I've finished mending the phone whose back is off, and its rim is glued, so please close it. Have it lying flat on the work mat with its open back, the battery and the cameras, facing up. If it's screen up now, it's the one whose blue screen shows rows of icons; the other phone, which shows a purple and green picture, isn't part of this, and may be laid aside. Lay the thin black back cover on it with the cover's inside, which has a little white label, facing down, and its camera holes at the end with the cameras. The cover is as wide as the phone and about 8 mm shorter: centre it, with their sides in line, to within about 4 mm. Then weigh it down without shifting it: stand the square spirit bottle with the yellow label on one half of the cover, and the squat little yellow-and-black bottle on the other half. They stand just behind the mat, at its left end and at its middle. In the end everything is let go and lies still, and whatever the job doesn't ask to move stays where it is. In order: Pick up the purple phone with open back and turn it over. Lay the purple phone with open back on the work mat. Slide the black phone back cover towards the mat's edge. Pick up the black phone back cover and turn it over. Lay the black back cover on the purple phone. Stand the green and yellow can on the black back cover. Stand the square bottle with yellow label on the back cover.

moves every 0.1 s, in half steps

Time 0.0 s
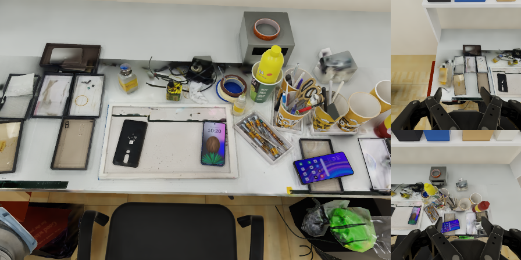C560 R617607353498587549600501502088 L363611345499588547600500503088

R496524497496512502500
R493550493493522505500
R486594488485542510500
R480632482480560515500
R473664477476574519500
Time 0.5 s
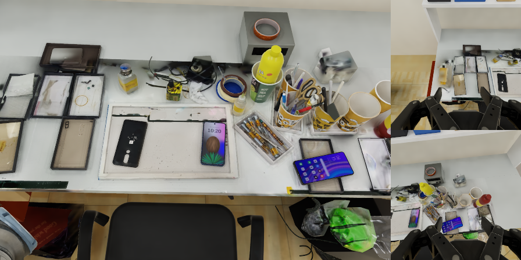C560 R615617352502589545599505487088 L363611345499588547600500503088

R470688473472586522500
R468702472470592522500
R466708470468594522500
R466712470468596522500
R464714468467598524500
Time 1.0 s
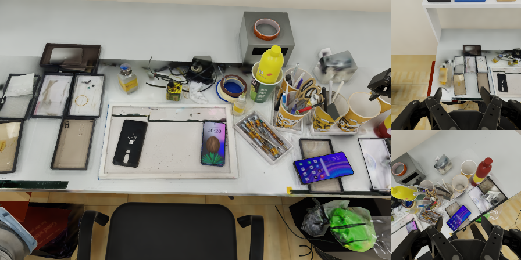C560 R611643348508595530584510447088 L363611345499588547600500503088

R464714468467598524500
R464714468467598524500
R466714468467596524500
R466714468468596522500
R472702473474576517500
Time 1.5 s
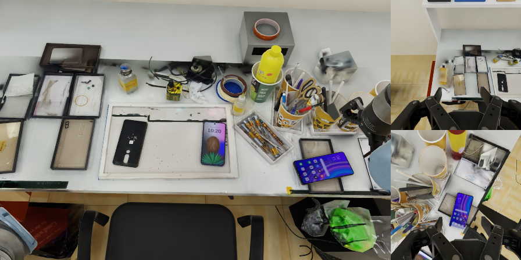C560 R605679344504600507542505410088 L363611345499588547600500503088

R479690478479558513500
R488658485487538508500
R495628491493522505500
R497586494496512502500
R500552496
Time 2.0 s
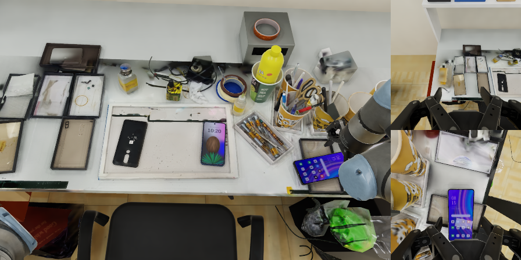C560 R602701342500600500523500403088 L363611345499588547600500503088

R500528498
R500514500
R500506500
hold
hold
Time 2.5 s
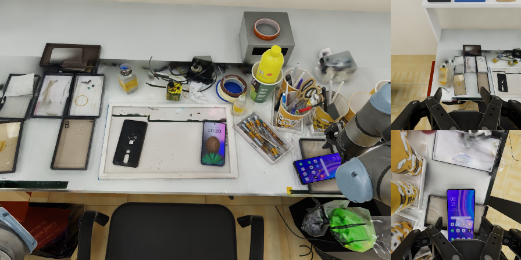C560 R602704342500600500522500403088 L363611345499588547600500503088

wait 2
R502514500
R504530500
R504542500
R502548500
R502546500
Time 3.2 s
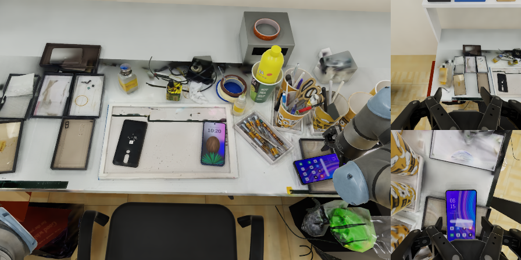C560 R603708342500600500522500402088 L363611345499588547600500503088

R500542500
R500530500
R500518500
R500510500
R500504500
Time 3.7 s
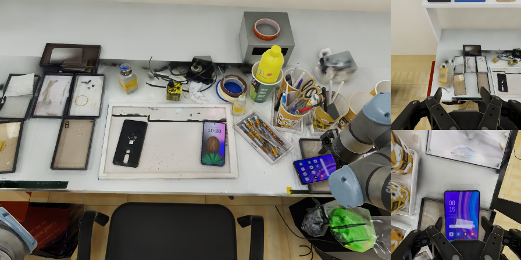C560 R603712342500600500522500402088 L363611345499588547600500503088

hold
hold
hold
R500500500500500500460 L523510505491504491500
R500500500500500500460 L546522512484506484500
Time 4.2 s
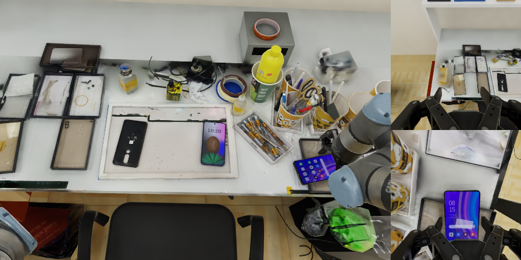C560 R603713342500600500522500402088 L364611345500588547600499502088

R500500500500500500460 L588540523468512470500
L621556531456516457500
R500500500500500500460 L652568539445520446500
R500500500500500500460 L673578545438524439500
R500474500500500500460 L685582547431526434500
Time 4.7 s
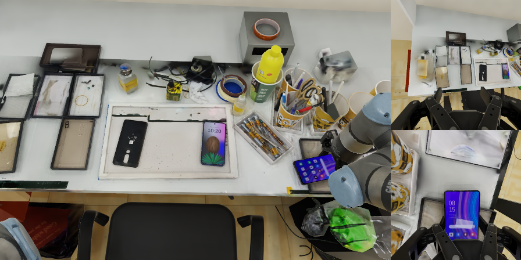C560 R603713342500600500522500403074 L382620350524594525597476497088

R500450500 L693586548429526432500
R482416502505500505490 L695586548427528433500
R463388507511500511490 L698586550427528431500
R413390517523498525490 L698584550427528431500
R370396524535496536490 L698584550427526431500
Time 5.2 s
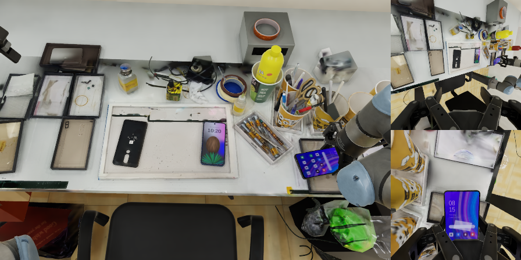C560 R599701342496600504522505403074 L411633357557581485582442499088

R333410531544496547490 L698584552429526430500
R311418534551496554490 L696582552429526430500
R299424535554496558490 L696582552429526430500
R293424534556494560490 L694582554427526431500
R290424532556494560490 L694584554427526431500
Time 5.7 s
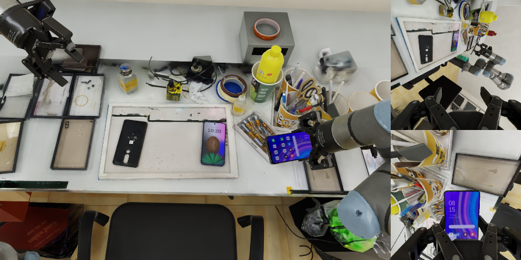C560 R574690348473593526520532407074 L437644364575548454559420513088

R288424532556494560490 L694584554427526431500
R288424532556494560490 L679572532438522443500
R290424530556496560490 L666560509452516454500
R290424530556496562490 L635542485468510470500
R292424530556496562490 L607526470482506482500
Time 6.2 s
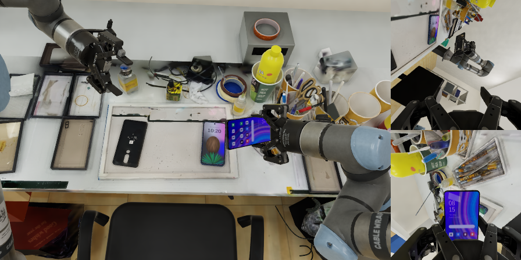C560 R539678354445565551506565424074 L466655369577505436535413535088

R292426528556494562490 L571516473489504491500
R292426528556494562490 L544508478495502495500
R294426528556494562490 L523504487
R296428528556494560490 L511504493
R308434526551496556490 L506502497
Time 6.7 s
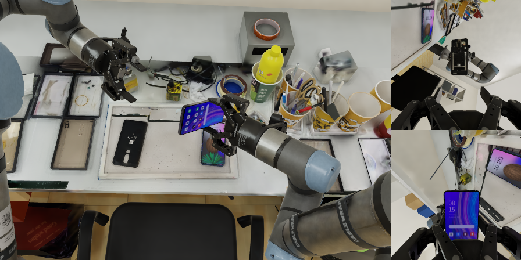C560 R507666359428528563485583446074 L473656366576500435532413538088

R322440526549496552490 L504502498
R356456528535498540490
R387470530526498527490
R426482523514500516490
R456490516507500509490
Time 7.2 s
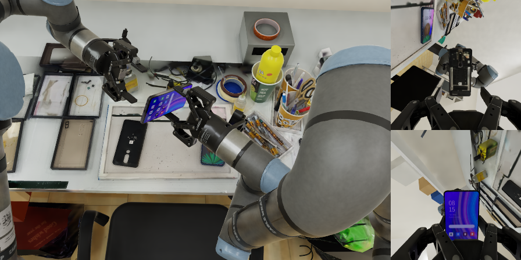C560 R487660364424502565469587461074 L473656366576500435532413538088

R475496509
R486498504
R492498503
R496498500
hold
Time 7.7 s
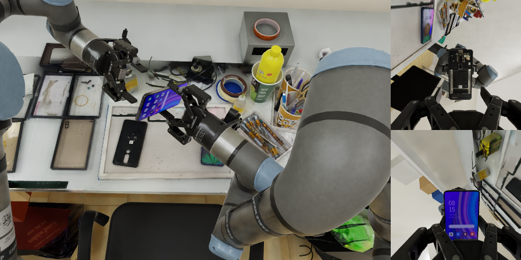C560 R485660365424500565467586462074 L473656366576500435532413538088

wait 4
L519500488
L537498473500504500500
L557498459
L572496447500506498500
L566496447
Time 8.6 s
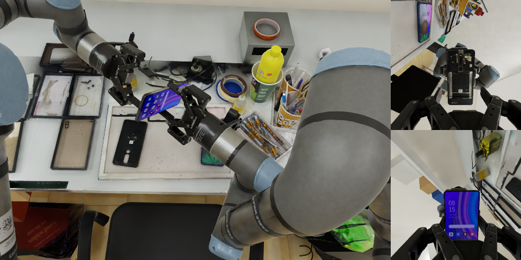C560 R485660364424500565467586462074 L479656362575500434533413538088

L559498452
L540498467
L526498479
L515498488502500500460
L507498493502500500460
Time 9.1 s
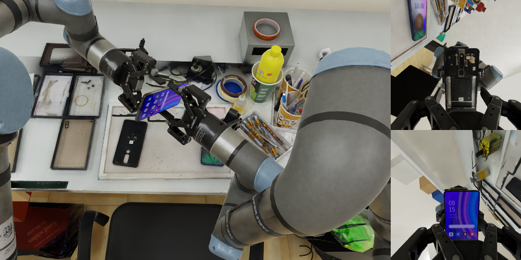C560 R485660364424500565467586462074 L484656357574499433533413537088

L503498496502500500460
hold
L502498500500500500460
L500498500500500500460
L500500500500500500460
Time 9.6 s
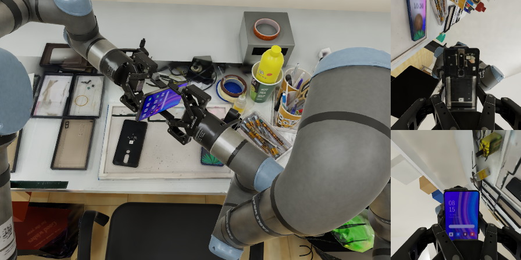C560 R485660364424500565467586462074 L485656357574500433533413537074

R500502500500500500514 L500500500500500500460
R500502500500500500514
R500502500500500500514
R500502500500500500514
R518502486500500500511
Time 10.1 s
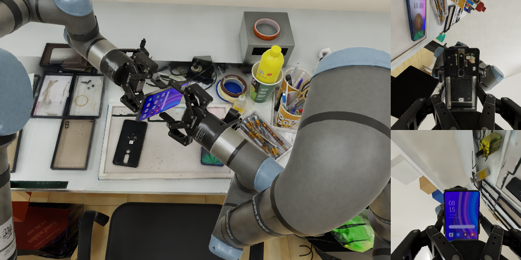C560 R485659364424500565467586462088 L485656357574500433533413537074

R534502469
R558502446509500493500 L484504514500500502490
R574502428516498486500 L469506528503500506490
R569502425535498471500 L475532527519498526490
R558504428551498457500 L487560522536496546490
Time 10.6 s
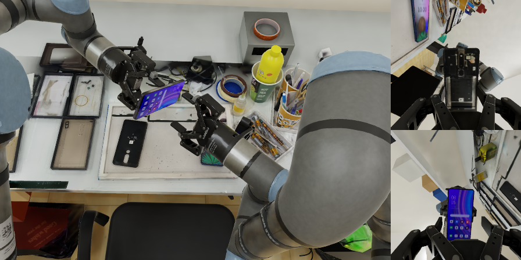C560 R493660357424500565472590468088 L483657359574504433536413534074

R542506436566498445500 L501582512550494564490
R531508442573498438500 L513594504560492577490
R523510445579498436500 L518602502565492583490
R520512447580498434500 L522604499569490586490
R518512449582498433500 L522604501571488586490
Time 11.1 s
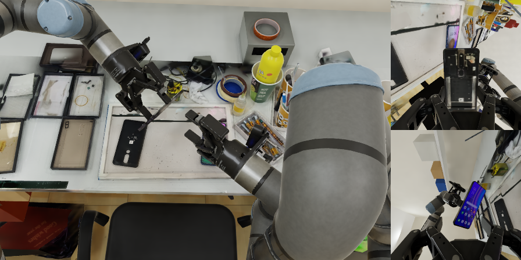C560 R498661348423499564502600504088 L484672358564550442567427511074

R518512449582500433500 L522604501571488588490
R518512449582500431500 L523602503573488586490
R518512449582500431500 L523602503573488586490
R518512449582498431500 L523600503573488586490
R518512449582498431500 L523600503573488586490
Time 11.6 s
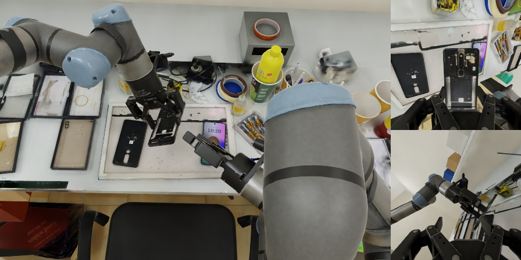C560 R500663340423499563535582544088 L487688358533590471593464493074

R516512450582498433500 L519604504566490578490
R516512450580498434500 L516608502559492569490
R515510456571498441500 L512604502542494549490
R513508462560500450500 L508594501528496531490
R509506475542500465500 L504568501514498516490
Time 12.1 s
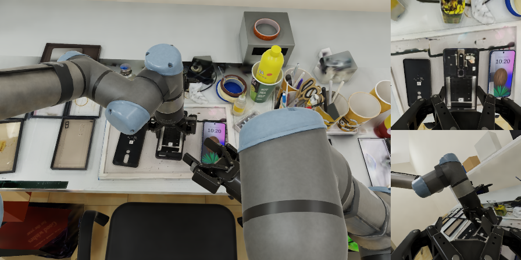C560 R502664333422500562556545570088 L490703358503600498600497491074

R506504483526500479500 L502546500507498509490
R503502492515500488500 L500528500
R501502496507500493500 L500516500
L500508500
L500506500
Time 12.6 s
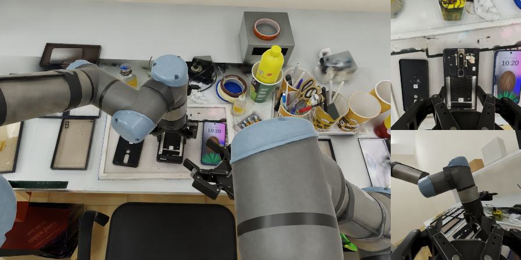C560 R503664332422500562559534573088 L490707358500600500600500492074

hold
hold
hold
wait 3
L500508500
L500520502
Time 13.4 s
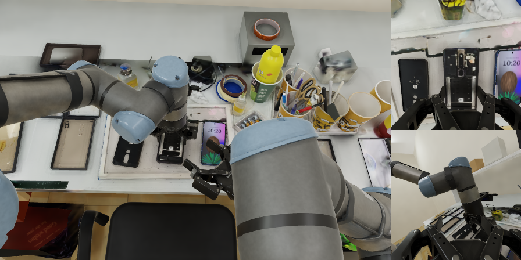C560 R503665332422500562559534573088 L490708358499600500600501492074

L500526502
L500530500
L500530500
L498526500
L498520498
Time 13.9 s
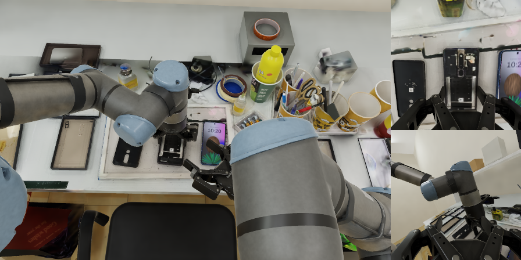C560 R503665332422500562559534573088 L490712359499600501600501492074

L498514498
L498508498498500498514
L498504498498500498514
L498504498498500498514
L498504498498500500514
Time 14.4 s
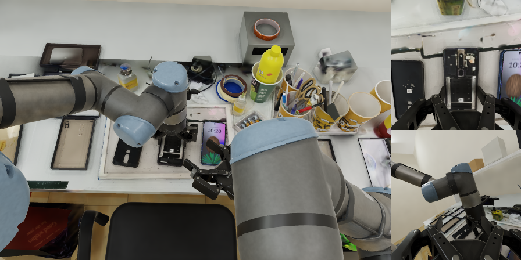C560 R503665332422500562559534573088 L490713358500600500600500492081

L498502498500500500514
hold
hold
hold
hold
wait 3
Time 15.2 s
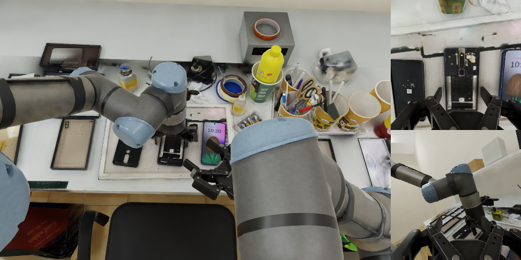C560 R503665332422500562559534573088 L490713358500600500600500492087

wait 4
L502476500
L502452500
L482432498
L461418497
L412442491498504500500
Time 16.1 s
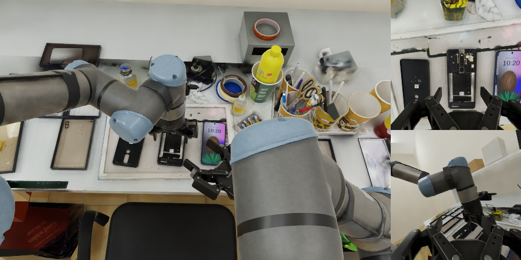C560 R503665332422500562559534573088 L488706358500600500600500492087

L366470489
L343496483498506500500
L335514482
L357518484
L381518487500504500500
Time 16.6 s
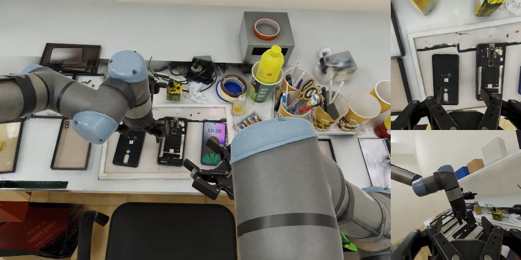C560 R503665332422500562559534573088 L467704356500600500599500490087

L420512490
L451508494
L471506498
L486504498
L492502499
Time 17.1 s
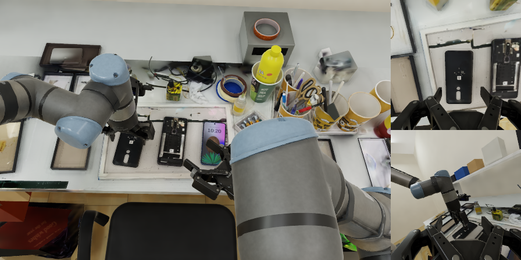C560 R503665332422500562559534573088 L459706355500600500599500489087

L496502500
hold
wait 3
L502514500
L502530500
L502540500
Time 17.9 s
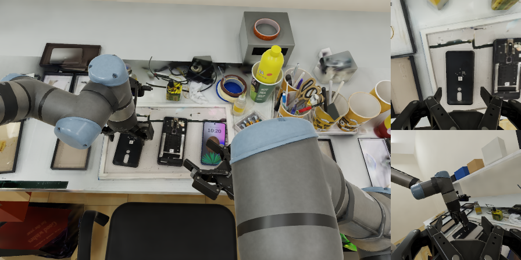C560 R503665332422500562559534573088 L459707356500600500599500488087

L500550498
L500548498
L500544498
L500530498
L500520498
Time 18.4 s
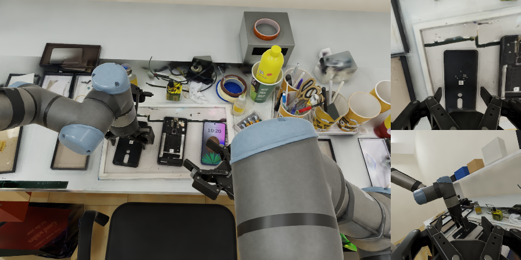C560 R503665332422500562559534573088 L459713356500600500599500488087

L500512498
L500506498
L502504498
hold
hold
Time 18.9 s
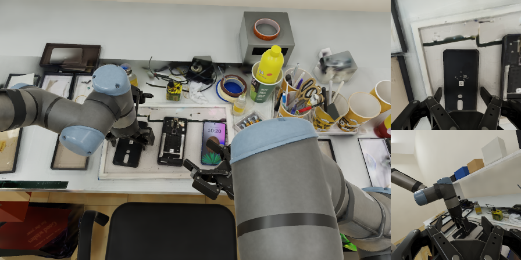C560 R503665332422500562559534573088 L459714356500600500599500488087

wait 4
L500500500
L498500500500502500460
L498500500500502500460
L498500500500502500460
hold
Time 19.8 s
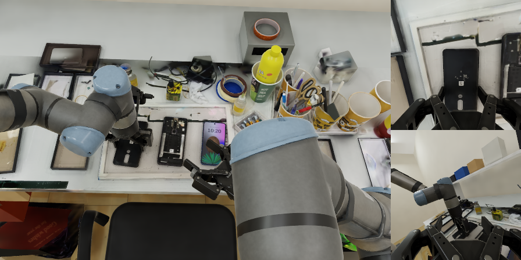C560 R503665332422500562559534573088 L459715355500600500599500488075

L500500500500500500460
L500500500500500500460
L500500500500498500460
L500500500500498500460
hold
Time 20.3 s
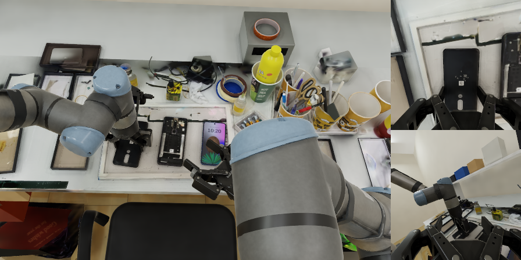C560 R503665332422500562559534573088 L459715355500600500599500488074

hold
hold
hold
L500476500
L500450500
L502414502490494497490
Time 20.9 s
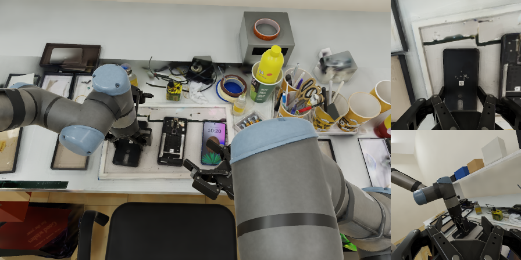C560 R503665332422500562559534573088 L459712355500600499599500489074

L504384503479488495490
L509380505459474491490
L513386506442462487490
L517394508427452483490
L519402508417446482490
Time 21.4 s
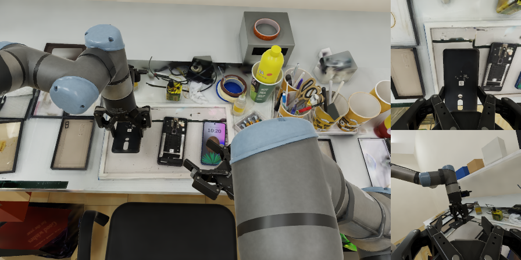C560 R503665332422500562559534573088 L460696356506597478600494504074

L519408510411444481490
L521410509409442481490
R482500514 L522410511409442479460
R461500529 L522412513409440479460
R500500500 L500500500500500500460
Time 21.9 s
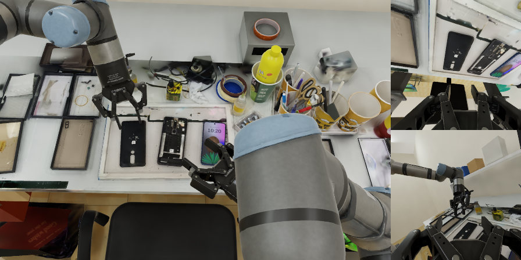C560 R501665333422500562559534573088 L463684357527577442593494535049

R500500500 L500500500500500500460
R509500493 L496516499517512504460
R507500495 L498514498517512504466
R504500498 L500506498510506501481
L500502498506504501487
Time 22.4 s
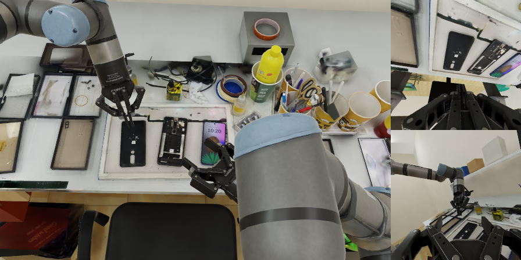C560 R502665333422500562559534573088 L462685357526578444594493534005

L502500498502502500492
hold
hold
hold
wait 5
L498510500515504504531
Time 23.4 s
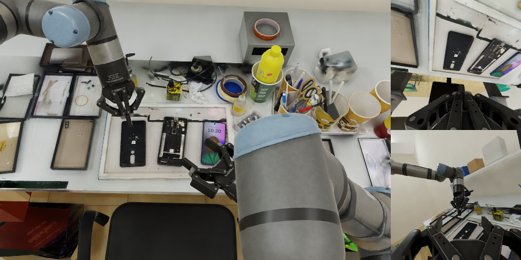C560 R502665333422500562559534573088 L463684357525579444594493533000

L496520499527510509531
L494532497548518514540
L493540495563524520540
L493544495573528523540
L493548495582530524540
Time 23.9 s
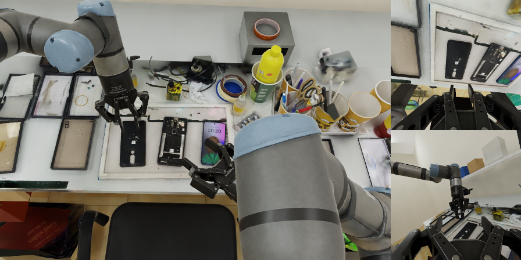C560 R502665333422500562559534573088 L462689356514592463597494522038

L492552497582530524540
L492556497582528524540
L494570499565522520540
L494584499550516514527
L496580500531510508514
